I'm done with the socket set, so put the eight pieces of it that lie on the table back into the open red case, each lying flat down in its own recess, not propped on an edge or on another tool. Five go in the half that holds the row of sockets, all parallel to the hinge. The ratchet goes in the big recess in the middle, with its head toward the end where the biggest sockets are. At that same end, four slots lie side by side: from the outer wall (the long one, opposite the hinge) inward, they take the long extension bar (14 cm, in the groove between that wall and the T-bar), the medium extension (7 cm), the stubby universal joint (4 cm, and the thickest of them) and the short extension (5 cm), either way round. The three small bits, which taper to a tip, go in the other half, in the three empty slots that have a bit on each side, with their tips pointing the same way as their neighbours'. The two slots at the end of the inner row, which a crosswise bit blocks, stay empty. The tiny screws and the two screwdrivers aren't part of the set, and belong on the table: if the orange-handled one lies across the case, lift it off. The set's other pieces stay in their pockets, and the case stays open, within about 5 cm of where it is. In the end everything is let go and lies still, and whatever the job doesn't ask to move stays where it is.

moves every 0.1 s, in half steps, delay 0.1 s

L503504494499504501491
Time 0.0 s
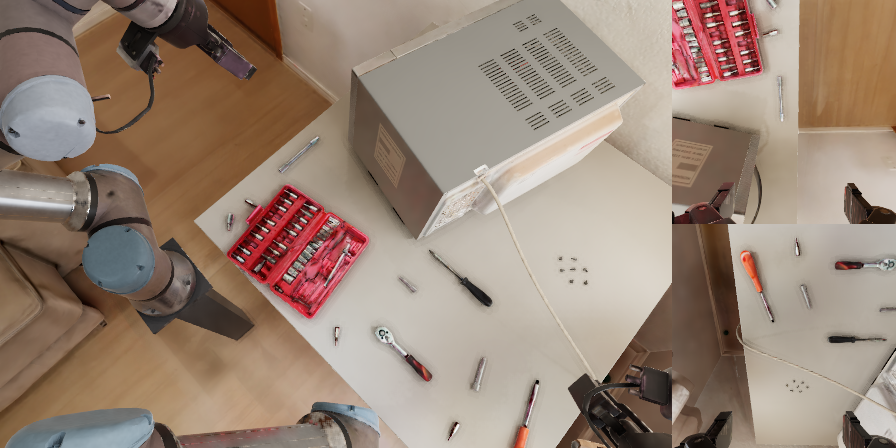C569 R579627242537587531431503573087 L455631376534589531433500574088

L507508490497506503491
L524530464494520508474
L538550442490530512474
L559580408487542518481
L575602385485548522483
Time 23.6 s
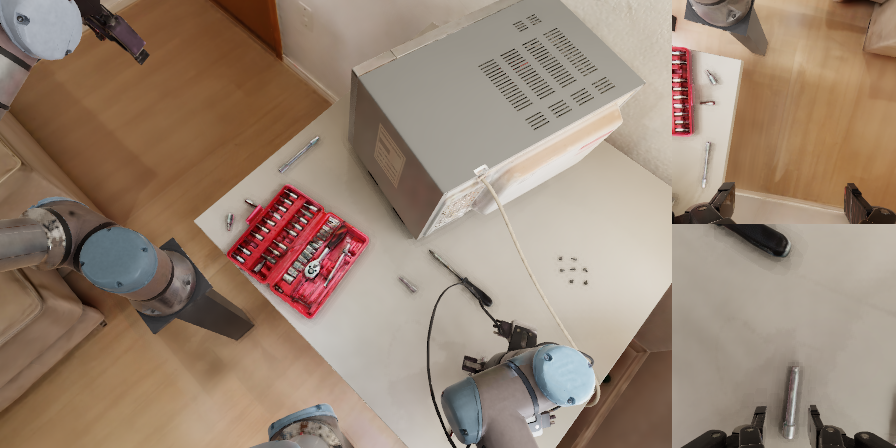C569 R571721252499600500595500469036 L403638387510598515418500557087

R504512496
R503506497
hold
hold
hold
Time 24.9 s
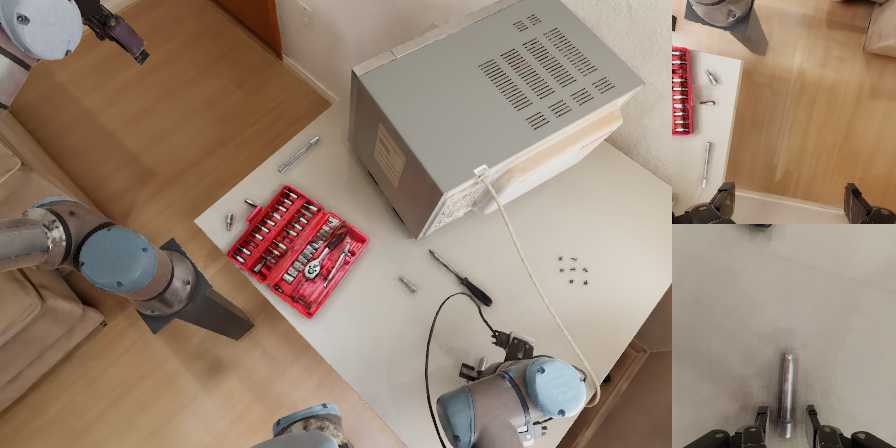C569 R570727248499600500592500461031 L404638387510598515418500557087

R496512496500504500487
R499506499500502500475
R499502499500502500478
R500502500500500500481
R500500500500500500483
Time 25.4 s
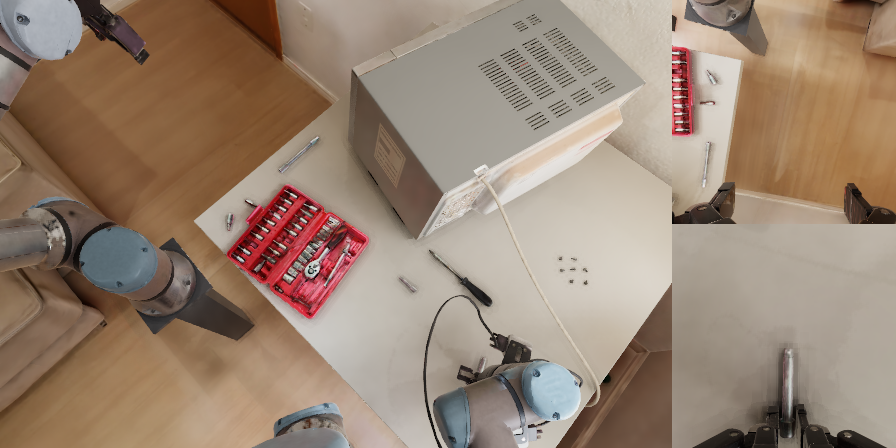C569 R570729247499600500591500459011 L404638387510598515418500557087

R500500500500500500488
R500500500500500500488
R500492500500500500488
R500486500
R496458501
R496430504
R470416518501504499490
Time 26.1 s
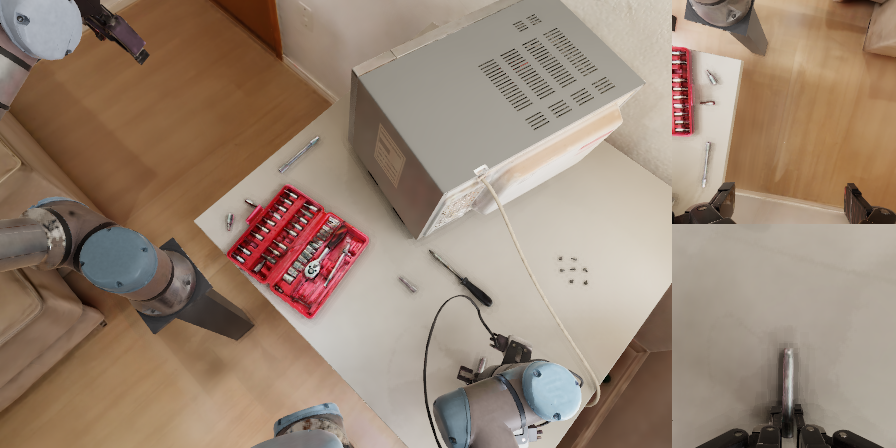C569 R569726247499600500591501459011 L404638387510598515418500557087

R444410531501506499490
R399428554500508500490
R362448572500510500490
R332468587500512500490
R311484594500512500490
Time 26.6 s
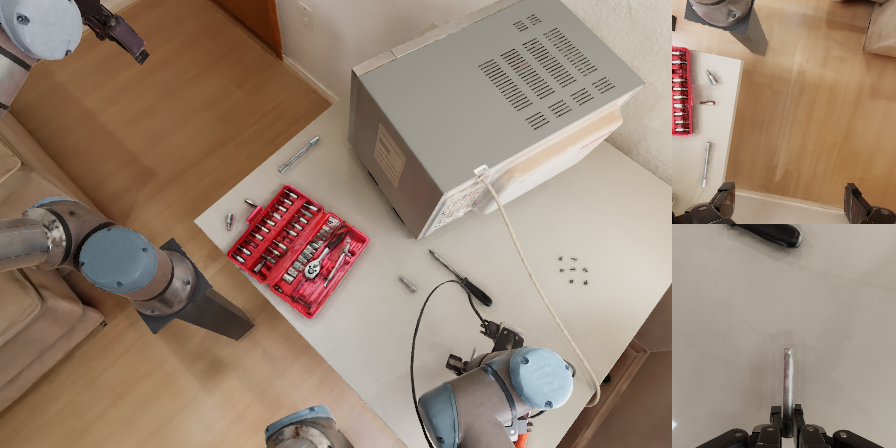C569 R557715255499600500590501456011 L404638387510598515418500557087

R298492597500514500490
R292496600500514500490
R289498600499514499490
R288498601499514499490
R288498601499512499490
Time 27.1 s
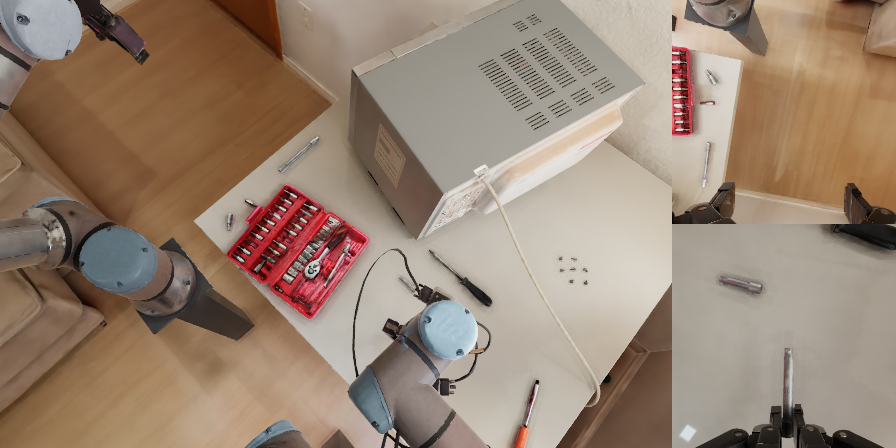C569 R529715269499600500586501450011 L404638387510598515418500557087

R288496604501512499490
R292502603501512499490
R293506602501512499490
R319522588500512500490
R344538576500510500490
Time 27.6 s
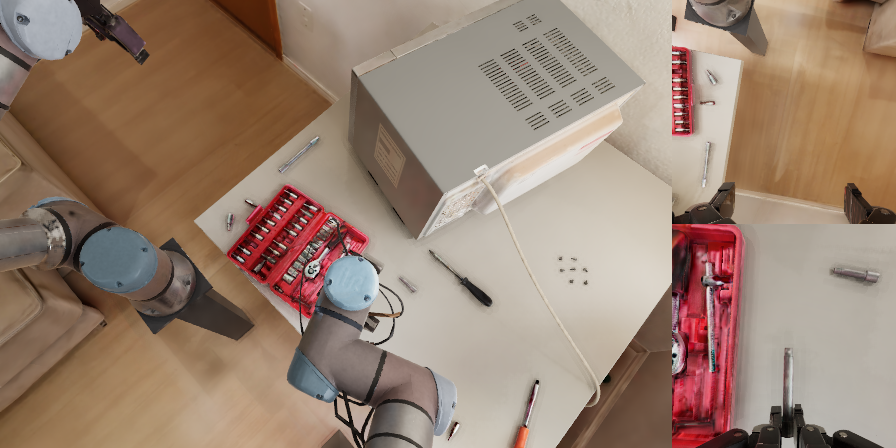C569 R495715285500600500583500444011 L404638387510598515418500557087

R387550555500506500490
R425558537
R455548523
R477538513
R488524508
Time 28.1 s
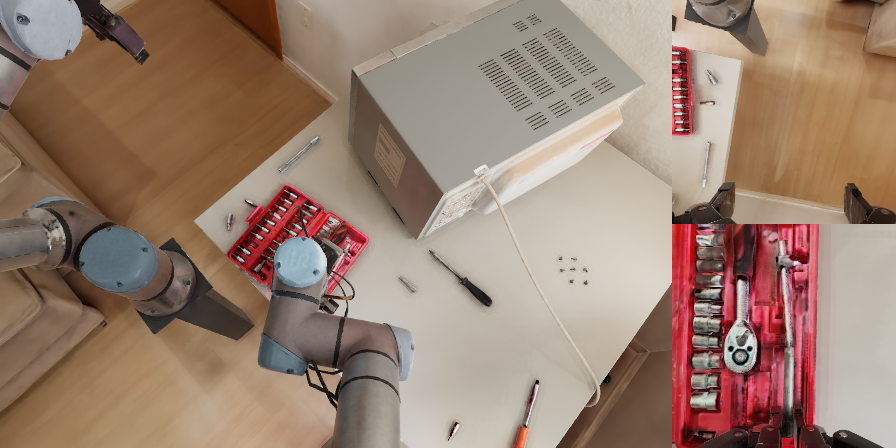C569 R481723292500600500581500441011 L404638387510598515418500557087

R494514503
R497508500
hold
hold
hold
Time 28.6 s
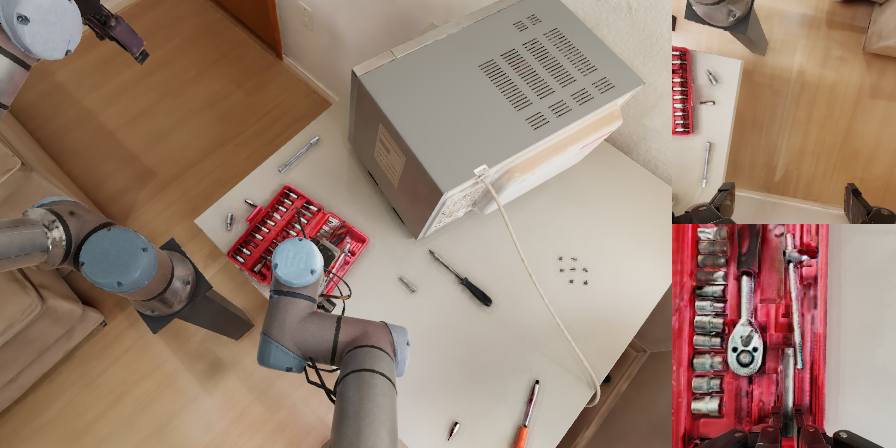C569 R481724292500600500581500441011 L404638387510598515418500557087

hold
hold
R499498499
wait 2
R500498500500500500514
R500498500500502500506
R500492500500500500506
R500484500500500500506
R504462502500496500509
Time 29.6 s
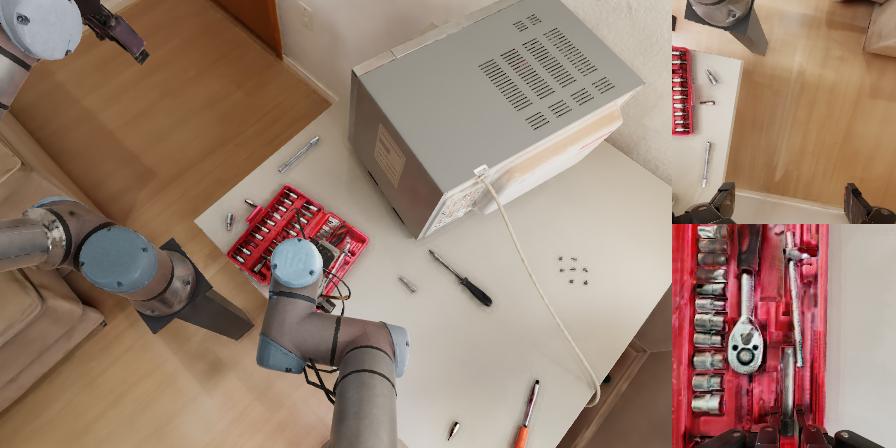C569 R480724292500600500581500441017 L404638387510598515418500557087

R507440504500492500500
R537438510500462500518
R565440513500434500518
R614458519501398501515
R655474524501374501513
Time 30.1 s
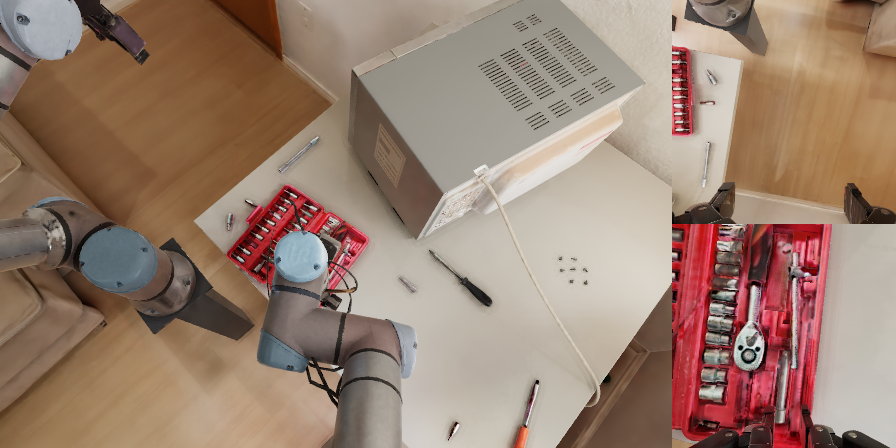C569 R485716293500600499590500457030 L404638387510598515418500557088

R690486530501356501506
R714492532501346501500
R728498535501340501500
R741504534500334500500
R727516533500348500500
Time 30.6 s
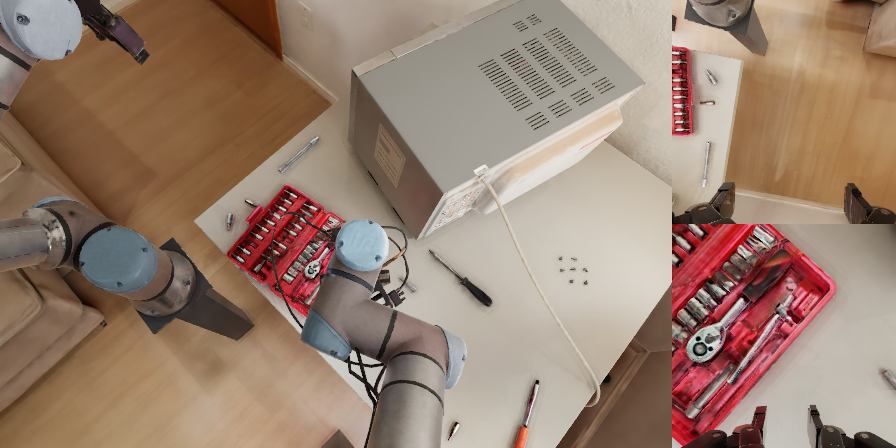C569 R510714297500600500598501521035 L404638387510598515418500557088

R711528529500364500500
R671542523500394500500
R628552516501424501500
R582546511501454501500
R547538506501476501500
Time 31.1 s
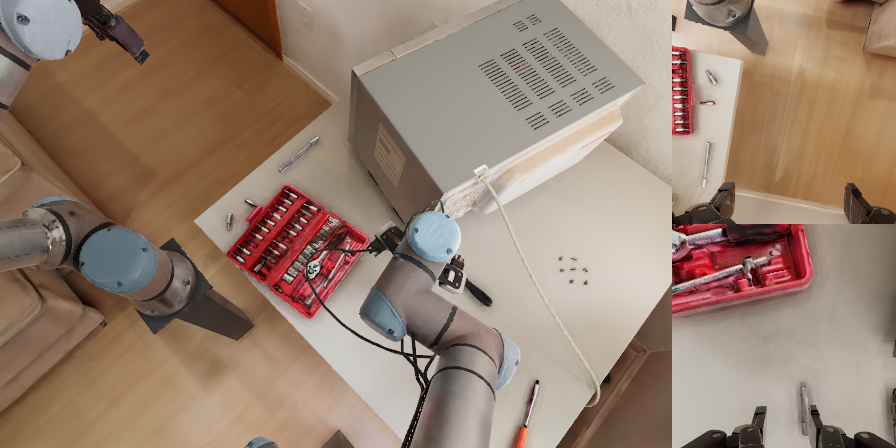C569 R534719300500600499573501569036 L404638387510598515418500557088

R523524503500488500500
R511514503
R507508502
R504506502
R504504502
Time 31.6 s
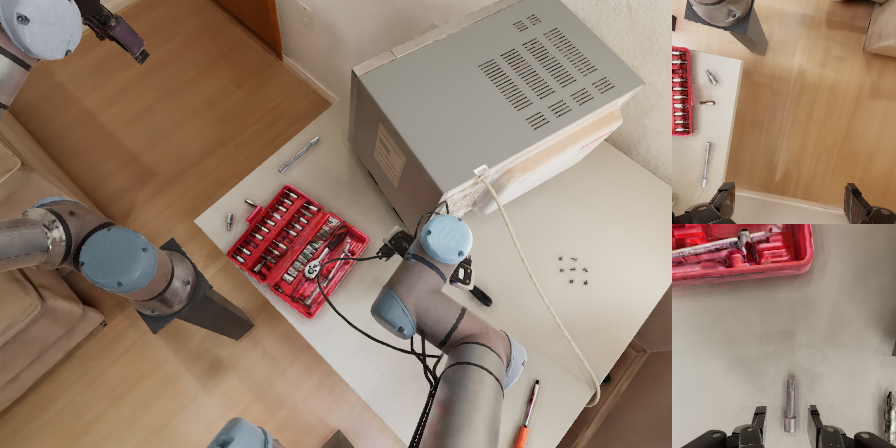C569 R537722301499600499569501572036 L404638387510598515418500557088

hold
hold
hold
hold
hold
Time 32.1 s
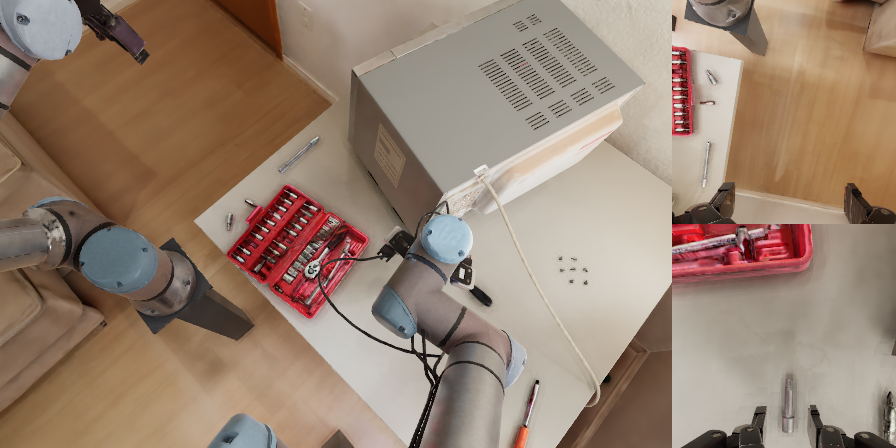C569 R537722301500600499569501572036 L404638387510598515418500557088

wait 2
R500510500
R501520499
R503532497500500500495
R504542496500500500495
R503538494500500500490
R502532496500500500490
R500522497500500500487
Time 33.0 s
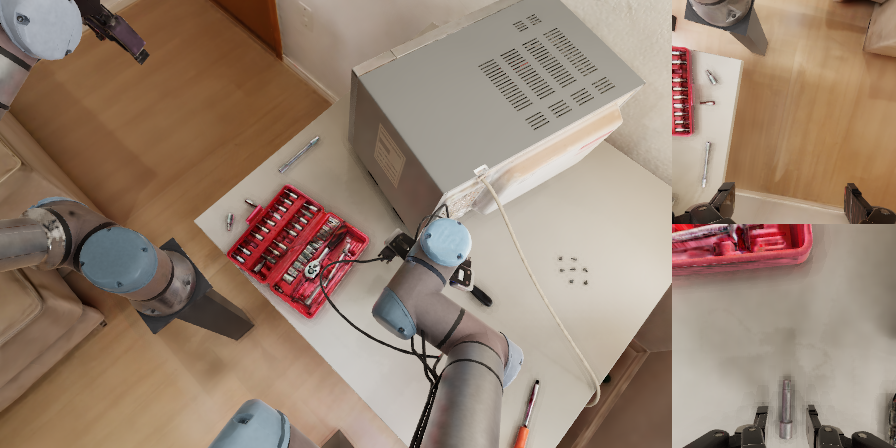C569 R538726301500600500569500572032 L404638387510598515418500557088

R500514497500500500490
R499508499500500500471
R499504499500500500474
R499504499500500500477
R497502497500500500479
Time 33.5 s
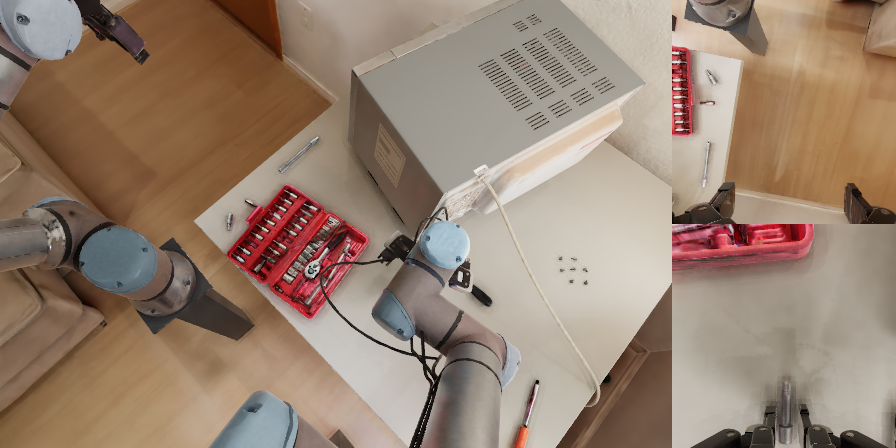C569 R538728301500600500569500572015 L404638387510598515418500557088

R497502497500500500488
R497502497499500501489
R497502497499500501489
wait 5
R499494499
R499488499
R496460498500504500490
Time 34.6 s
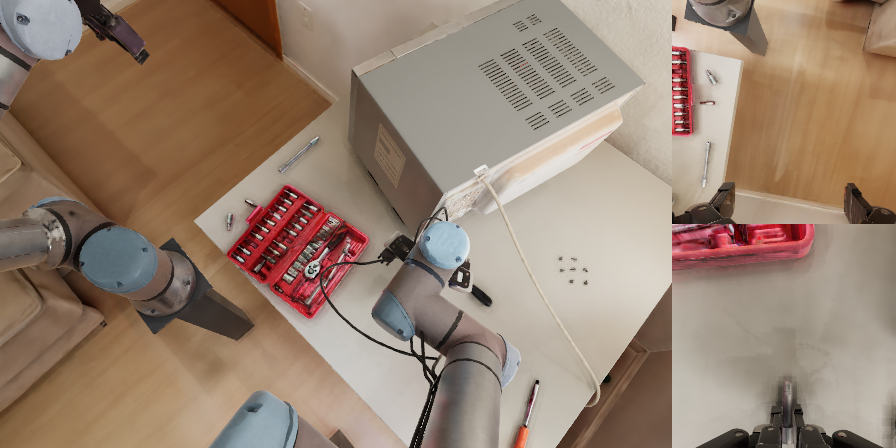C569 R538728301500600499569501572011 L404638387510598515418500557088

R493432498500508500490
R469416502501532499490
R442410500500554500490
R397428498500582500490
R359448496500602500490
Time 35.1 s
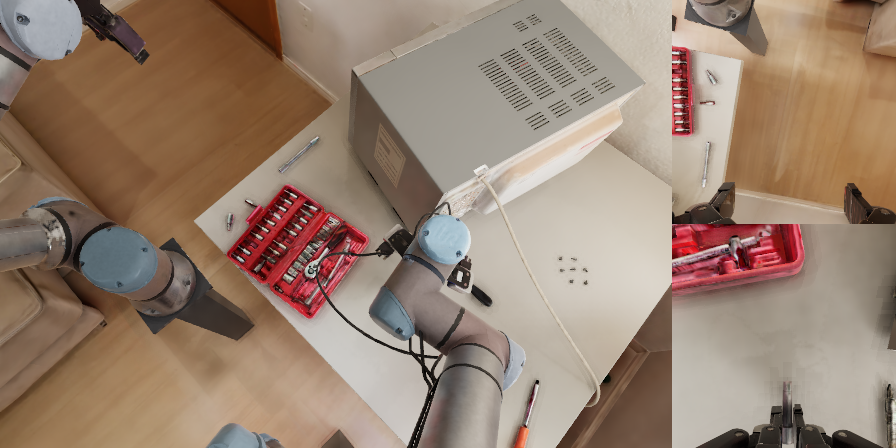C569 R534718300500600499579501561011 L404638387510598515418500557088

R328468495500616500490
R305482492500622500490
R295490490500626500490
R289494490500628500490
R289500490500628500490
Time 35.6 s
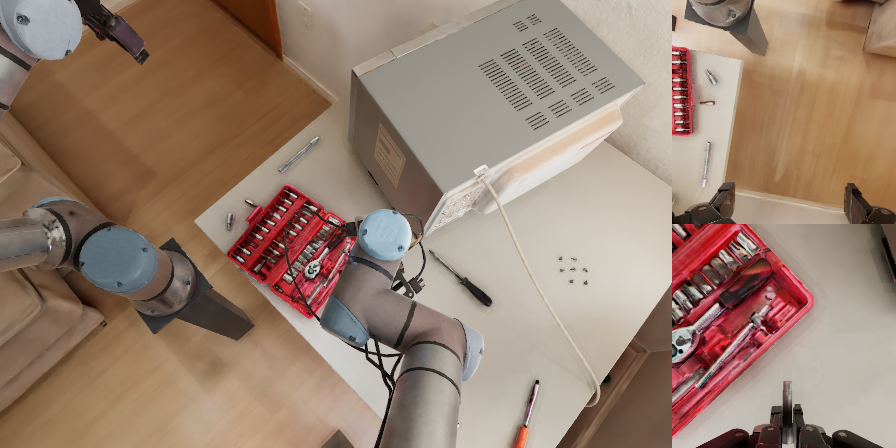C569 R510715300499600500599501511011 L404638387510598515418500557088

R288504491499628499490
R311518492499612499490
R332532491499596499490
R376544494500568500490
R417552496500542500490
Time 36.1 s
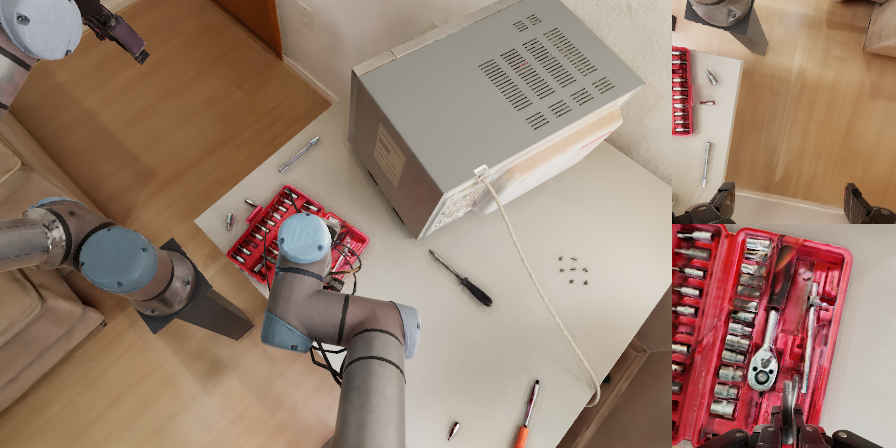C569 R482716299500600499588500453011 L404638387510598515418500557088

R452546496500522500490
R475538496500510500490
R487524498
R493514498
R496506498
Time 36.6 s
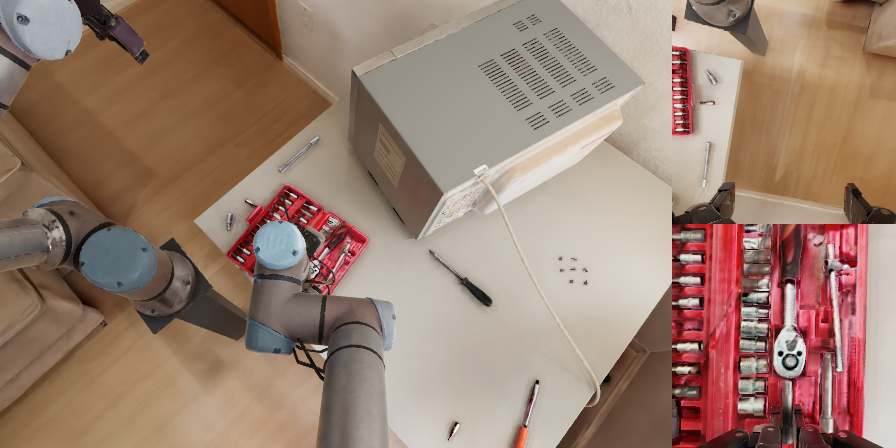C569 R474723299500600500581500441011 L404638387510598515418500557088

R499504499
hold
hold
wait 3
R500498500500500500514
R500498500500502500507
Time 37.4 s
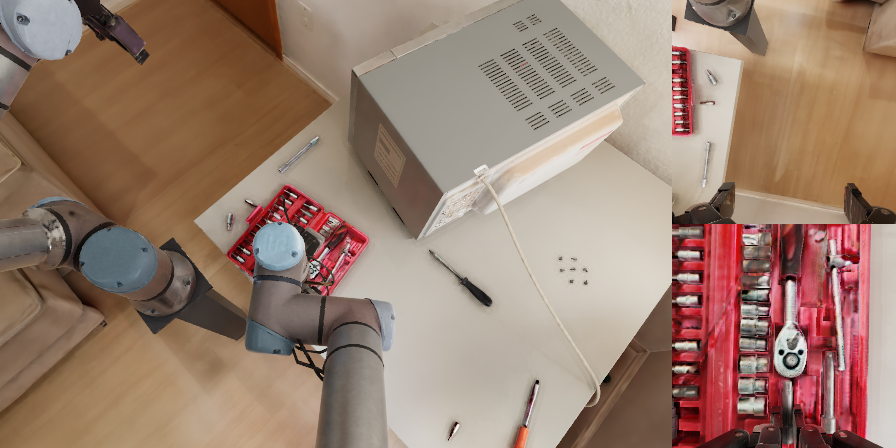C569 R473723298500600500581500441011 L404638387510598515418500557088

R500492500500500500507
R500484500500500500507
R497462503500498500508
R494442508
R474440528500484500521
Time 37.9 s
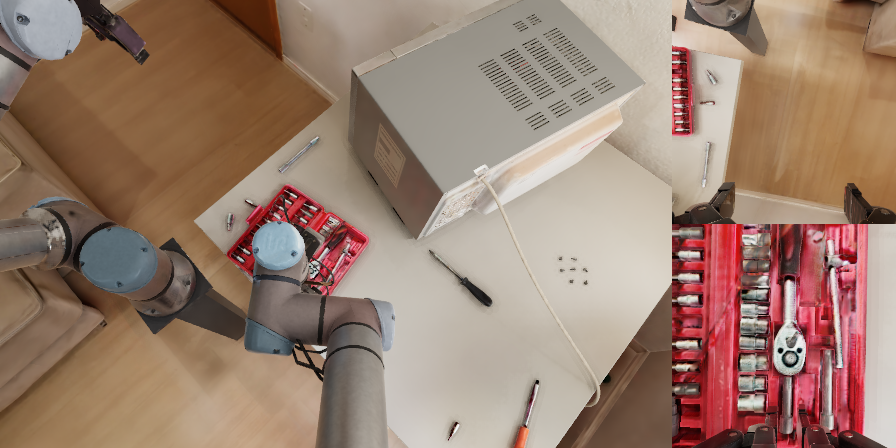C569 R473721298499600499581500441017 L404638387510598515418500557088

R452446548500472500521
R417462584500458500518
R386476613501448501517
R360488637501442501508
R344494653501438501500
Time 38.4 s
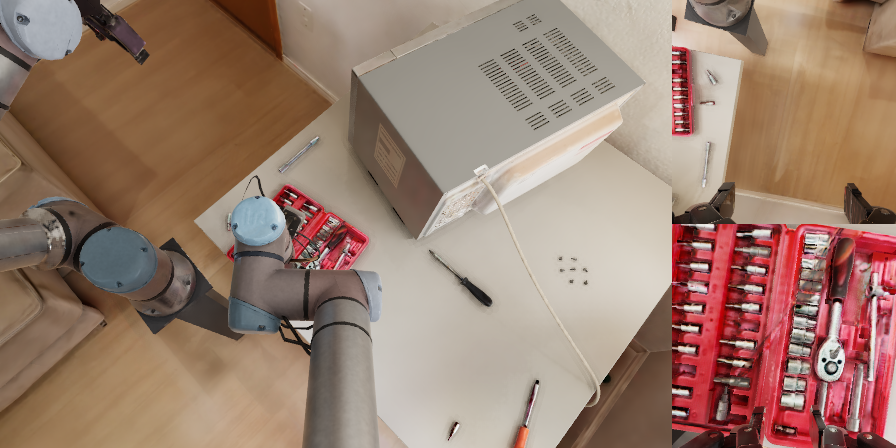C569 R463714309500600499590500457038 L404638387510598515418500557088

R334500659500438500500
R333504661500438500500
R350516641500446500500
R371528622500454500500
R408540586500470500500
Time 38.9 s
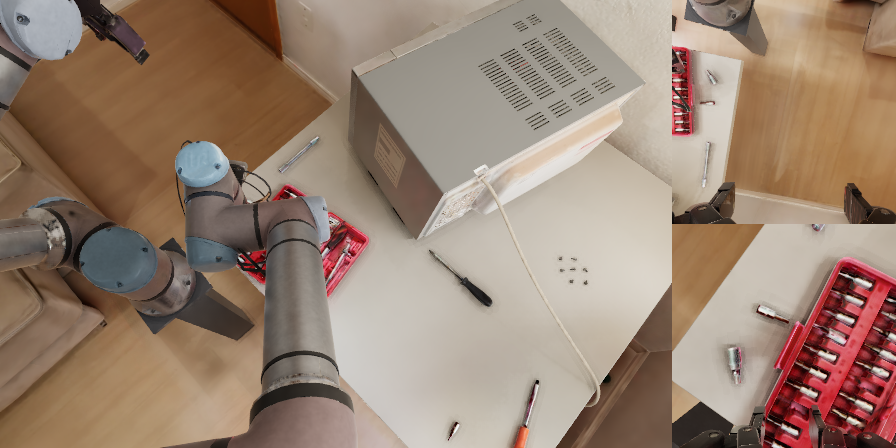C569 R439715332499600499599500487038 L404638387510598515418500557088

R439548558500480500500
R464544534500490500500
R481534518
R490522510
R494512505
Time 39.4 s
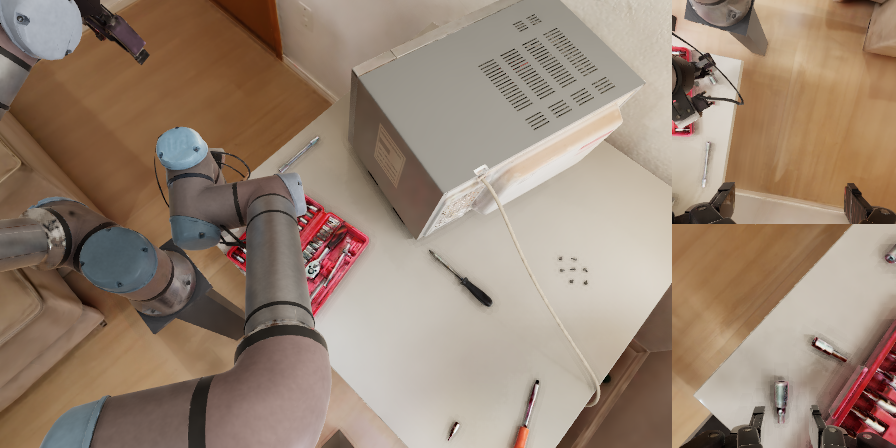C569 R432721339500600499600500495038 L404638387510598515418500557088

R498506504
R498504504
hold
hold
hold
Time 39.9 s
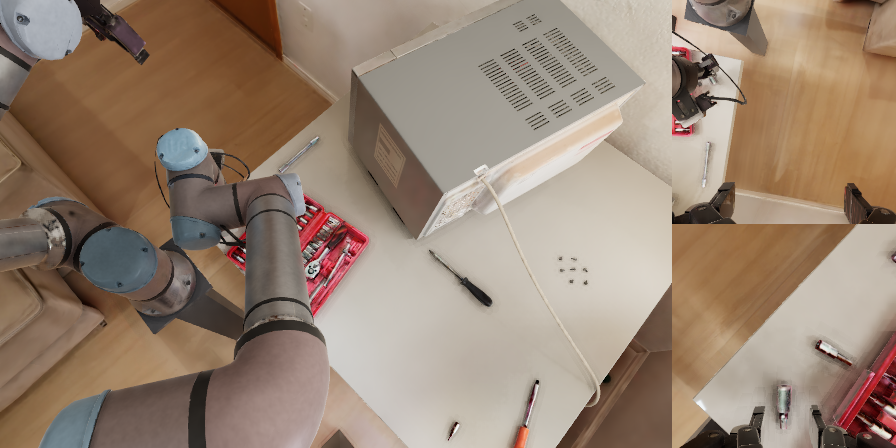C569 R431722339500600499600500495038 L404638387510598515418500557088

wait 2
R498508504
R498520510
R497530514500502500495
R497540517500502500495
R497536514500502500490
R498530510500502500490
R500520506500502500488
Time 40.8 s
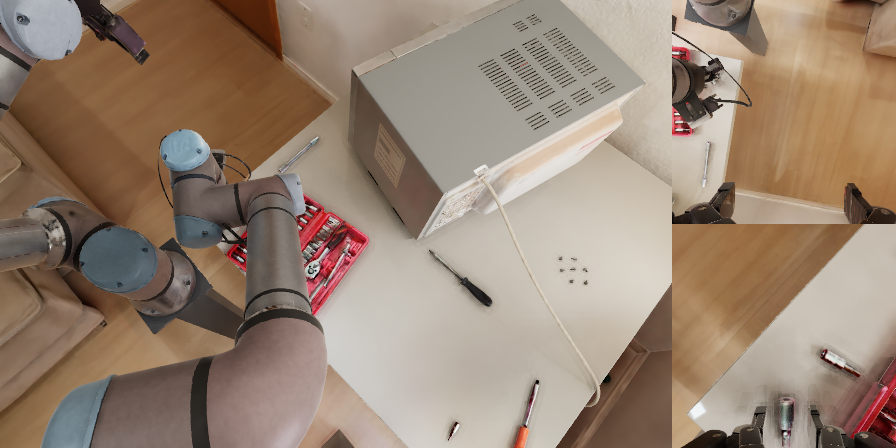C569 R431727342500600499600500495033 L404638387510598515418500557088

R500512503500500500490
R500506503500500500469
R500504500500502500471
R500502500500502500474
R500500500500502500476
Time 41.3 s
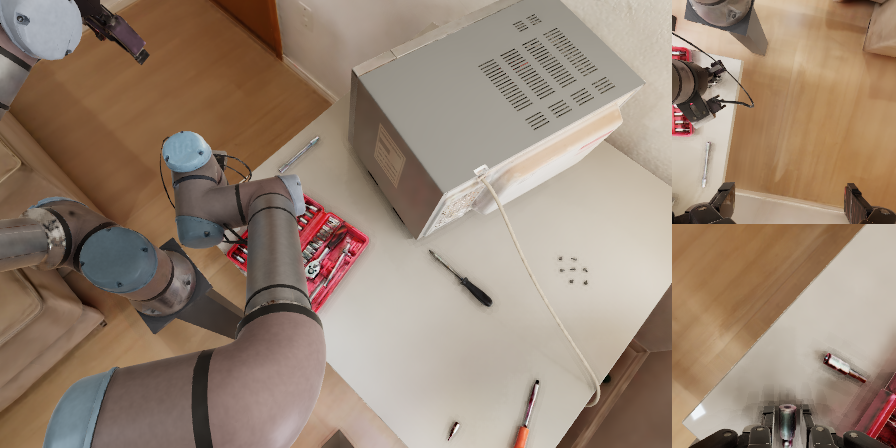C569 R431728342500600499600500494014 L404638387510598515418500557088

R500500500500500500486
R500500500500500500486
R500494500500500500486
R500486500
R503458497500494500490
R504430496500490500490
R517414484501458501490
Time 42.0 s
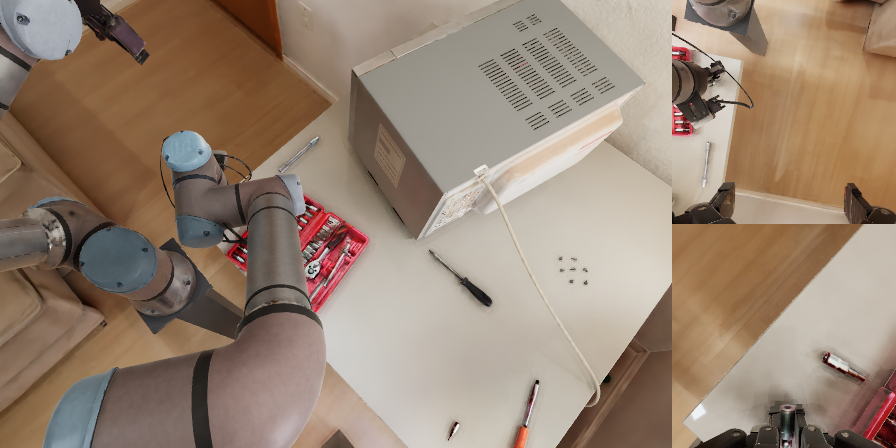C569 R431727342500600499600500494013 L404638387510598515418500557088

R532408473501428501490
R555428451501394501490
R576450429500368500490
R590470412500350500490
R600482402500340500490
